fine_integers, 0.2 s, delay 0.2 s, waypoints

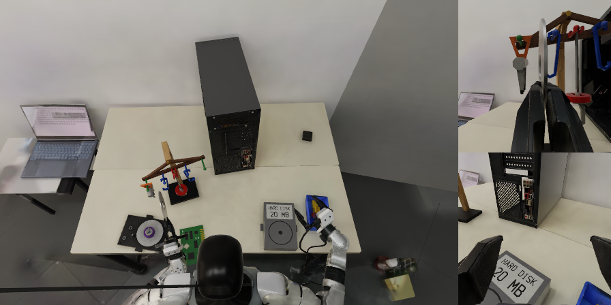R 280 -297 186, 85 52 -8, 52 -85 4, 81. L 222 206 210, 85 25 47, 29 -96 -1, 3. Camera -83 -37 1147, 53 2 -85, -1 -100 -3
27995,-29651,18560,-19955,-6042,-18669,8087,22208,20619,20967,-14869,-2084,-24616,288

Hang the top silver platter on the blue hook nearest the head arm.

27994,-29611,18450,-19973,-6043,-18653,8148,26171,21945,20711,-14941,-2143,-24543,0
